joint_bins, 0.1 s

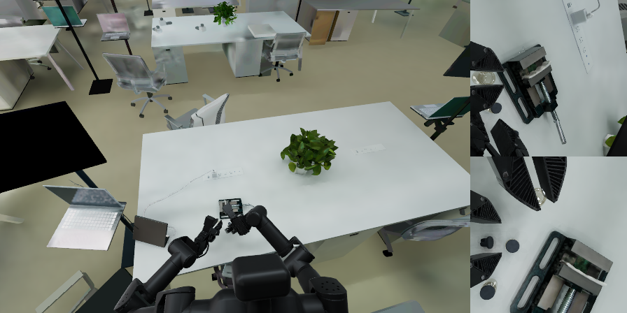R joints -40 -3 41 -81 -71 81 -46, 465 59 47, 31 22 -93, 58 -82 0, 39. L joints -8 47 -32 -119 51 36 19, 481 136 90, 74 -36 -57, -44 -90 0, 19. Camera -50 78 1301, 65 -3 -76, -3 -100 2

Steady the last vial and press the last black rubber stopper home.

129 126 132 129 132 123 132 67 128 128 128 128 128 128 128 0
